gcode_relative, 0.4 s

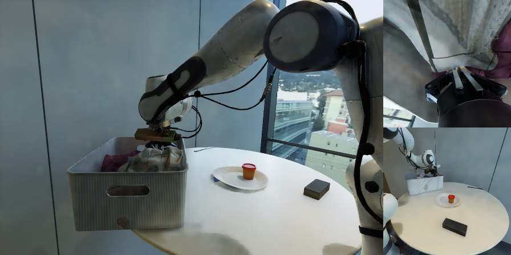R 672 68 66, 16 -17 -97, 77 63 2, 11. Camera 35 477 339, 74 -65 -16, -66 -75 3

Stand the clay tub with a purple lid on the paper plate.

G91 G1 X-10.2 Y1.2 Z-2.2 A-3.8 B-2.2 C-9.9 S48.0
